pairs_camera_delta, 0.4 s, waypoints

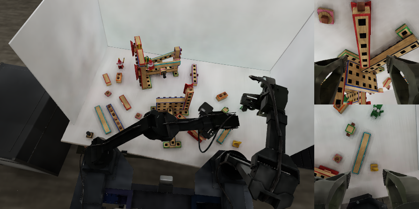R 416 31 828, 8 34 94, 93 31 -19, 55. L 224 114 933, -35 22 91, -70 59 -41, 61. Camera 996, 1 -50 -87

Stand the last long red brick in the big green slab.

R: position x=+0 y=+0 z=+0 rotation rx=+0.1 ry=+0.0 rz=+0.0 grip=+1 | L: position x=-30 y=+13 z=+94 rotation rx=+6.5 ry=-1.5 rz=-0.8 grip=+1
